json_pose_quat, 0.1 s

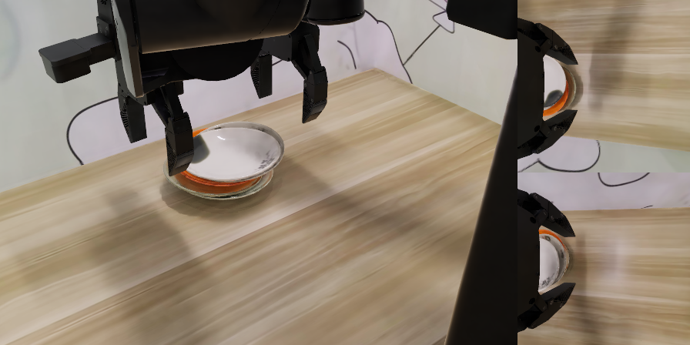R 302 -95 79, 0 0 -100, -100 -3 0, 103. L 295 140 80, 0 0 -100, 100 4 0, 103. Camera -360 439 534, 67 -49 -55, -59 -81 0
{"right": {"position": [0.302, -0.095, 0.079], "rotation": [0.000, 0.718, -0.696, -0.001], "gripper": 0.103}, "left": {"position": [0.295, 0.140, 0.080], "rotation": [0.000, 0.694, 0.720, 0.001], "gripper": 0.103}}

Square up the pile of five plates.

{"right": {"position": [0.302, -0.093, 0.075], "rotation": [0.001, 0.719, -0.695, 0.000]}, "left": {"position": [0.296, 0.142, 0.075], "rotation": [0.000, 0.694, 0.719, 0.001]}}
